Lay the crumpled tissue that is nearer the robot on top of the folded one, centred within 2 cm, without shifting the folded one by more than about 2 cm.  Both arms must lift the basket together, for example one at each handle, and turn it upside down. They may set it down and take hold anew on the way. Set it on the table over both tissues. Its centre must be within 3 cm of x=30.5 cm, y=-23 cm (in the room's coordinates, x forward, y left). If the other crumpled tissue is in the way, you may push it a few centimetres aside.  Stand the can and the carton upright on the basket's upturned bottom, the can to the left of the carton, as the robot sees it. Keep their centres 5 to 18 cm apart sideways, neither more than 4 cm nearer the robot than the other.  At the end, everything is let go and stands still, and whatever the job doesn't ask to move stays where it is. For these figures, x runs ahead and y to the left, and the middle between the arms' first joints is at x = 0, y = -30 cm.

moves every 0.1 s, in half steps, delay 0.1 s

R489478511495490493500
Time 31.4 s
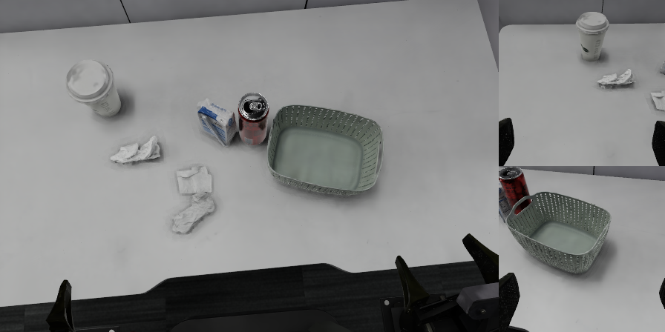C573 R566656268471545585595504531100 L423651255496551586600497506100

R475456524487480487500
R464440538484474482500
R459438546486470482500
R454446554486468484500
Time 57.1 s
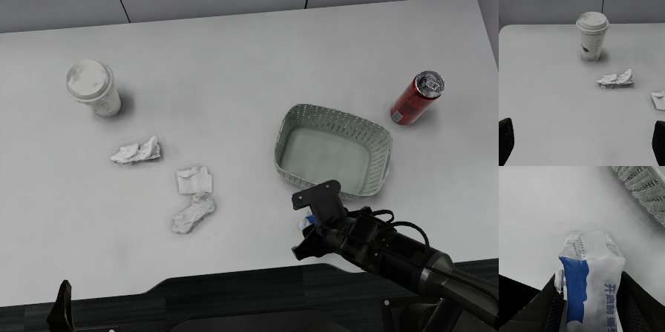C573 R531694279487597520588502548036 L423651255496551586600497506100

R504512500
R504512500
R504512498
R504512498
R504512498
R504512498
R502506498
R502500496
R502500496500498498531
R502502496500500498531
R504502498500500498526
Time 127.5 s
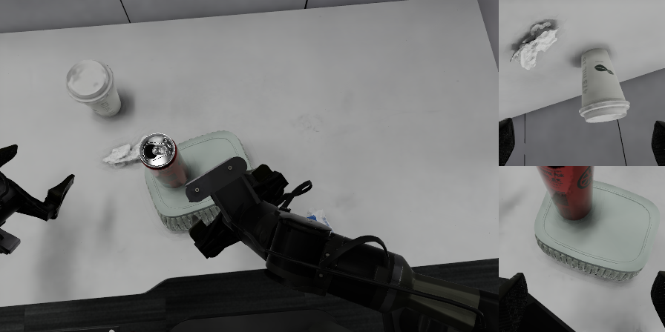C573 R493656283460583538575506566088 L411673303524563573410486542099

R575532472495516493500
R577532474495516493500
R577534476497514494500
R577536476497514492500
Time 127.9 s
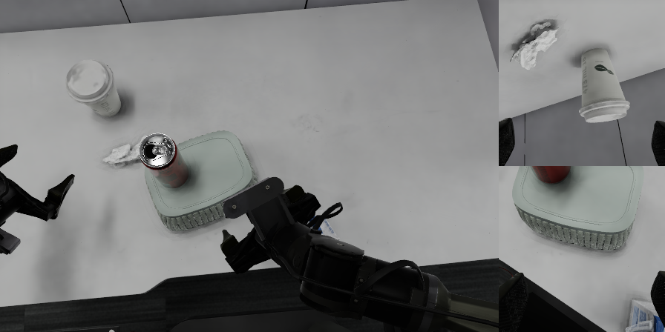C573 R505661278465585538580506560088 L411673303524563573410486542099

R575538478497514492500
R575538480497514494500
R576540482499514494500
R576540482499514494500
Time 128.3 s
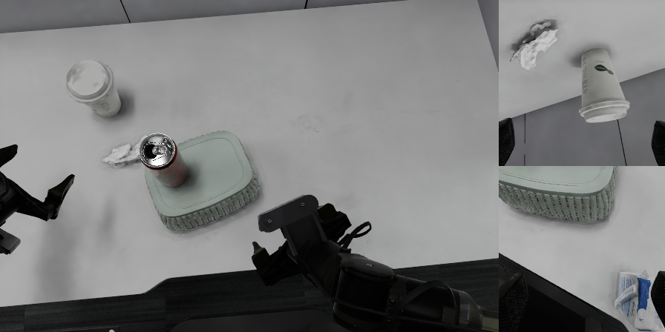C573 R515666274469587539583505555088 L411673303524563573410486542099

R574542484499514494500
R574542486499514494500
R551528491501510494500
R547528495501508494500
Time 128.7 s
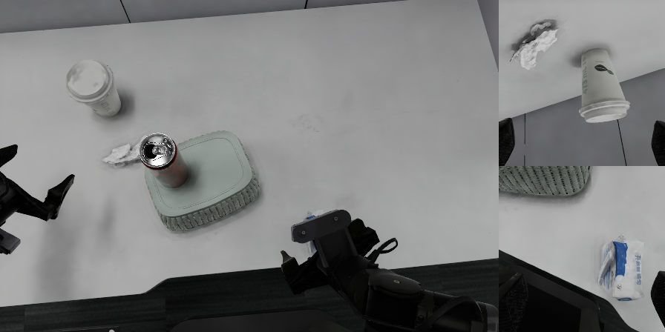C573 R526673271473588540587504549088 L411673303524563573410486542099

R545528497501508494500
R547532497501508494500
R532522499500506496500
R522520502
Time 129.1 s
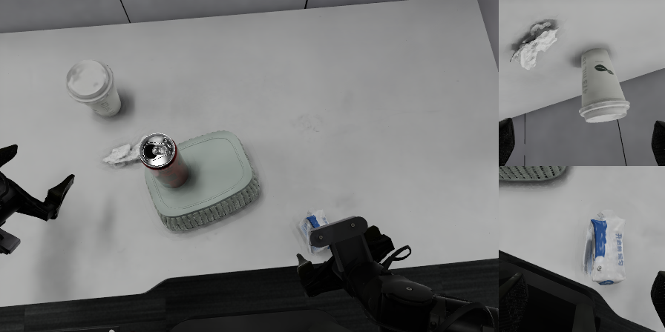C573 R532677270476588541589503546088 L411673303524563573410486542099

R515520506
R515520506502504498500
R513518507
R511516507
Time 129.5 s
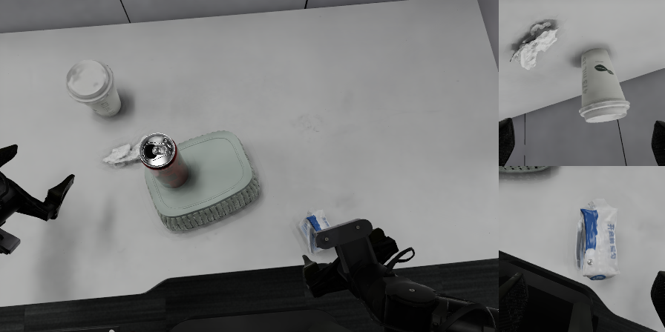C573 R534680270477588541589502545088 L411673303524563573410486542099

R511516507
R512516505
R512514505
R510508505
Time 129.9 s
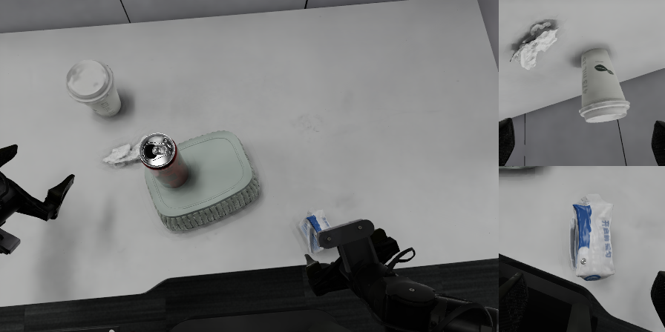C573 R535683270477588541589502545088 L411673303524563573410486542099

R508504505
R506502505
R506502505
R506502505
R504502504
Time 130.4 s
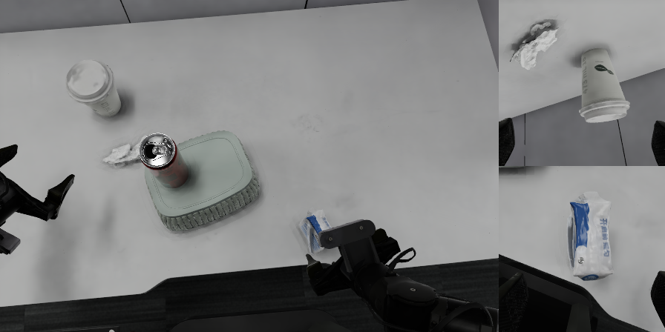C573 R535683271477588541589502545088 L411673303524563573410486542099

R504500504
hold
hold
hold
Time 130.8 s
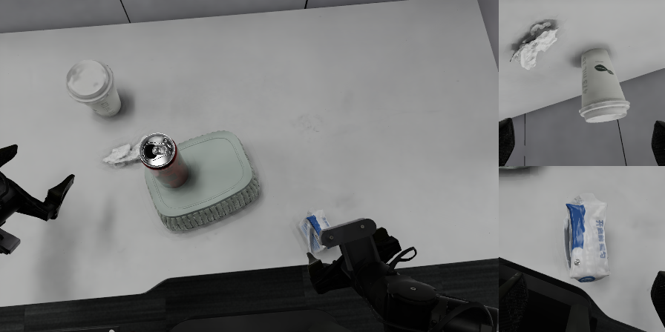C573 R536683271477588542590502544088 L411673303524563573410486542099

hold
R495518514500502500500
R489536527
R485548531
R483554528
